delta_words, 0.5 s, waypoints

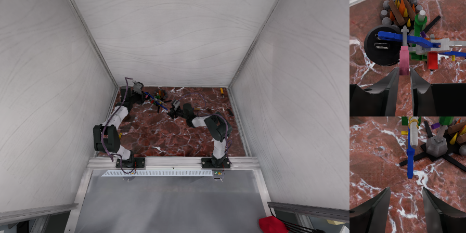R -31 855 560, -84 20 51, 51 -5 86, 43. L -224 763 619, 44 44 79, 88 -3 -47, 13. Camera 964, 1 86 51, 100 -1 0

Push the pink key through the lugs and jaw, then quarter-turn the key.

R left 20 up 2 away 18 tipaway 1 cw 1 open 1 L right 1 down 1 near 1 tipaway 0 close 13
